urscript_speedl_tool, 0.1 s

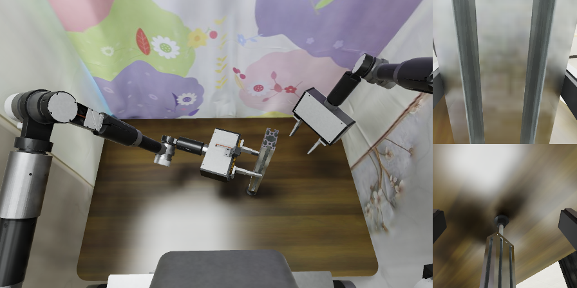R 278 690 387, -21 96 -16, 59 0 -81, 72. L 129 665 294, 95 -2 -30, -30 -2 -95, 60. Camera 904, 0 88 48, 100 0 0

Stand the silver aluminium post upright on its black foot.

speedl(in_tool([0.000, 0.000, 0.000, 0.00, 0.00, 0.00]), a=5) # right
rq_move(30) # right
speedl(in_tool([-0.014, 0.005, 0.002, 0.00, 0.00, 0.00]), a=5) # left
rq_move(198) # left
